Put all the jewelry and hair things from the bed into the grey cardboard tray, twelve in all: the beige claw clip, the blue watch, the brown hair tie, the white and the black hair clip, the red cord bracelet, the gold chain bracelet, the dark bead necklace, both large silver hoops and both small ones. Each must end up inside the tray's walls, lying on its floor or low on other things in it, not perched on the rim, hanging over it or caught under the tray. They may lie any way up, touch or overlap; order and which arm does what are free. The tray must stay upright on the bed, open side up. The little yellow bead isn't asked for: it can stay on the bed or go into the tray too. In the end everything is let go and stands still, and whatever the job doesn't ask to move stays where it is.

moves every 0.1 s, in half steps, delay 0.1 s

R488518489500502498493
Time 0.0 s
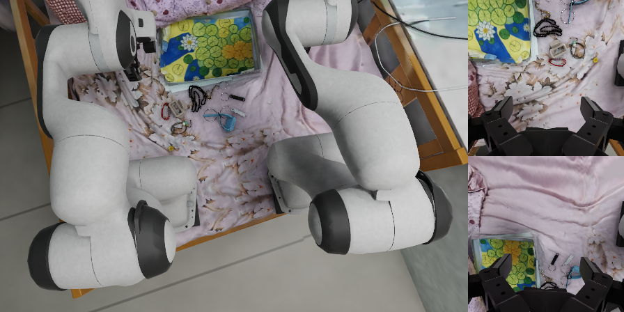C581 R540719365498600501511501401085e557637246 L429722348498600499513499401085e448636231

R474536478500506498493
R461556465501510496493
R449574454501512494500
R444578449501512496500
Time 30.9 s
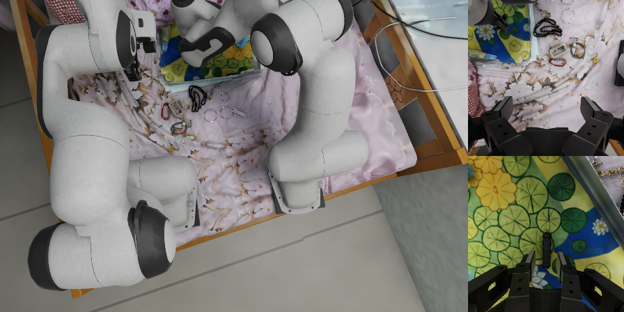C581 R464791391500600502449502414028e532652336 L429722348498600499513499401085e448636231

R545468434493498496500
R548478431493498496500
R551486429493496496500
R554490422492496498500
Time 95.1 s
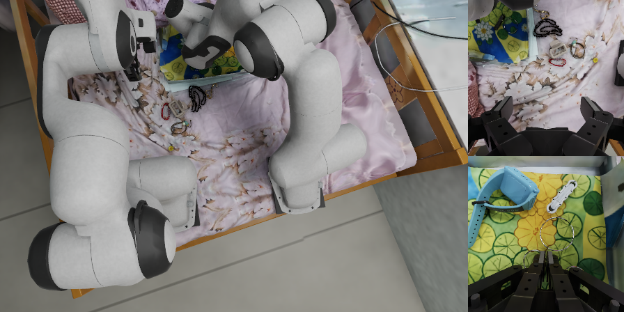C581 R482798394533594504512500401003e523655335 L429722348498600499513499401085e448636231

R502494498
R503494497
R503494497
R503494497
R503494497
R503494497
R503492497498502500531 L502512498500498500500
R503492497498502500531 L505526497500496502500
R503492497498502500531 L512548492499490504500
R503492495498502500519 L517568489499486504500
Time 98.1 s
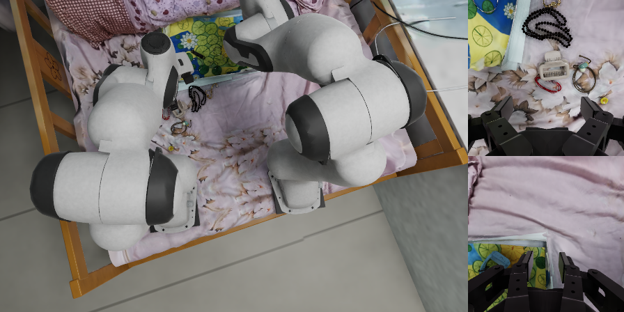C581 R522757378513599500510499401034e547629285 L441770341488599495544501410085e451629256

R577446458500496516500 L510580490493486503500
R575446459500496516500 L513580489493488503500
R568448460501498515500 L514576491493488503500
R550460468501498513500 L514560493496490501500
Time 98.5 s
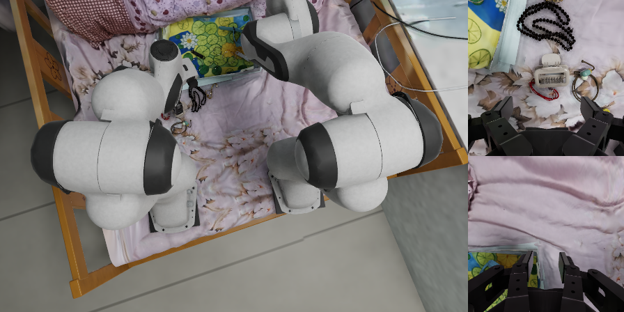C581 R535750373508600499510499401034e551629272 L442779339486599493550501413085e450629268

R535464473502496511500 L515552497496492499500
R525466479500496510500 L512546503497494497500
R520468482500496510500 L511540505497494497500
R518470485500496510500 L511538505497496497500
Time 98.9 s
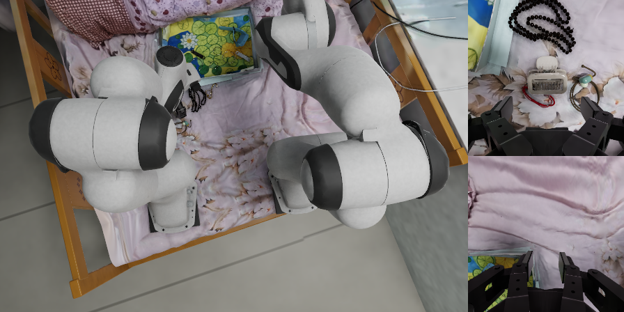C581 R541744370505600499510499401034e553631263 L443785338485599492553501415085e447630277

R515474489502496509500 L511536505
R512478490502498509500 L511532505498496498500
R510480492500498508500 L511530505
R510482490500496508500 L512528503
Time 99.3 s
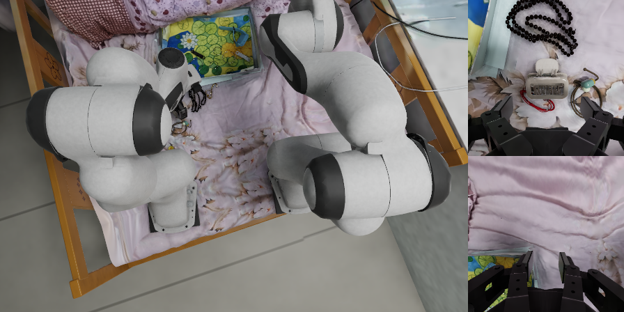C581 R544741369503600500510499401034e554632259 L443788338485598492554501416085e445630282

R510482492500496508500 L510528502497496497500
R510482494500496508500 L510526502
R505486495501498506500 L507524504
R503488497501498506500 L505520503
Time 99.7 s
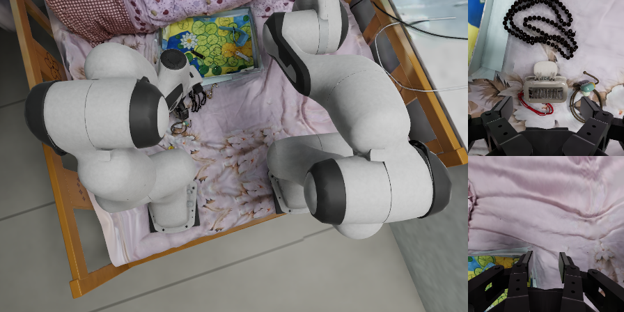C581 R545739368502600499510499401034e555633257 L444790337485598491554501416085e444631285

R500492498501496506500 L505518503
R500494500501496506500 L503516503
R500494500501496506500 L503514503
R500494500501498506500 L503514503
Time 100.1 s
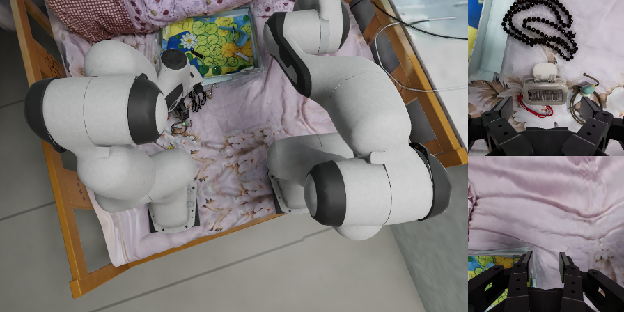C581 R545738368502600499511499401034e555633256 L444791338485598491555501416085e443631286

R500494500 L502510502
R500496500 L502506502
hold
hold
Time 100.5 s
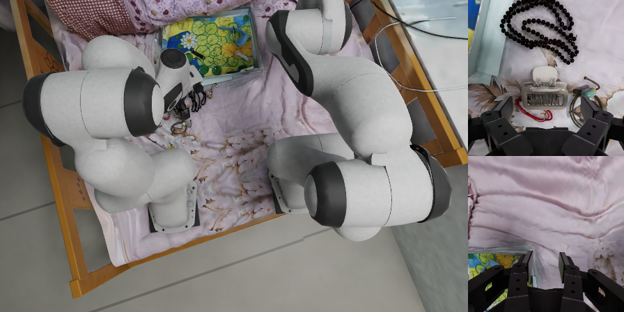C581 R546738368499600500511500401034e555633256 L445793338486599489555499417085e441632289

hold
L498496500
L498496498
L498496498
L498496498
L498496498
L498496498
L498496498
L496504499
L496510501
L496516501
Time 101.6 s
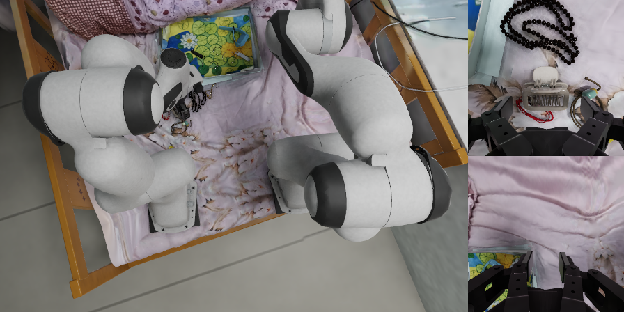C581 R546738368499600500511500401034e555633255 L445793338486598490555499416085e441633290

L500516500
L506522499
L509526498
L510526500
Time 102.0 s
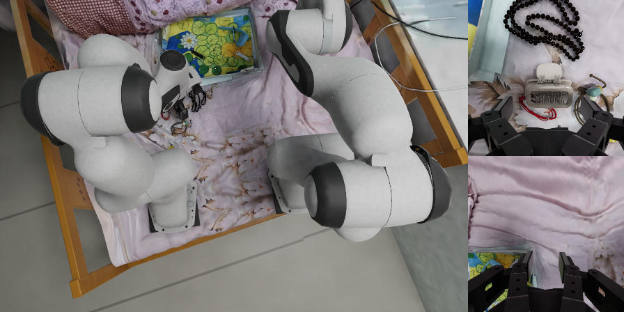C581 R546738368499600500511500401034e555633255 L443793338485598491555501416085e440633290

L512526503
L511522505
L511518507
L511516507
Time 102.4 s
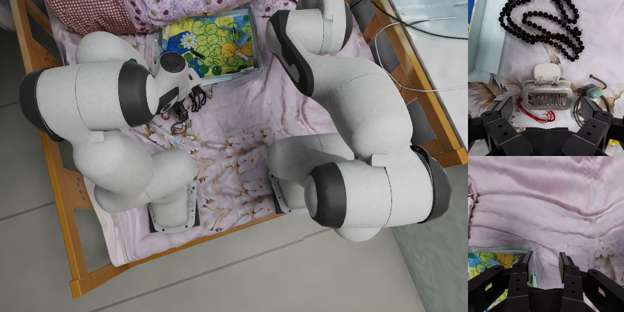C581 R546738368499600500511500401034e555633255 L443795338485598491555501416085e439634293

L511514507
L509512506
L509512504
L509512504
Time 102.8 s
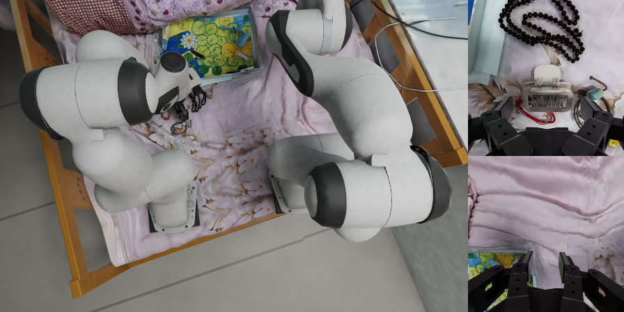C581 R546738367499600500511500401034e555633255 L443796338485598491555500416085e438634294

L507510504
L503506503
hold
hold
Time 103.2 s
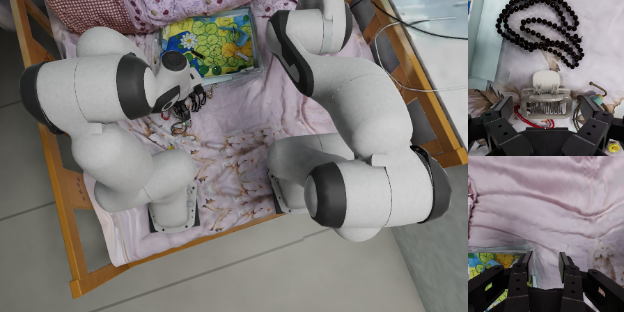C581 R546738367499600500511500401034e555633255 L445797338486599490555499417085e438635296

L496496499
L497496497
L498496498
L498496498
L498496498
L498496498
L498496498
L498496498502500502460
L498496498502500502460
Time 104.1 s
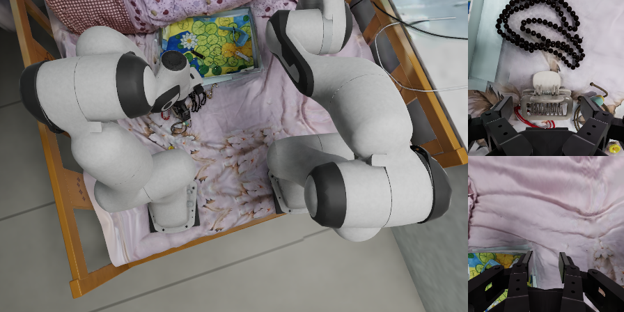C581 R546738367499600500511500401034e555633255 L445797338486599490555499417085e437635297

L498496498502500502460
L498496500502500500460
L497496497500500500460
L497496497500500500460
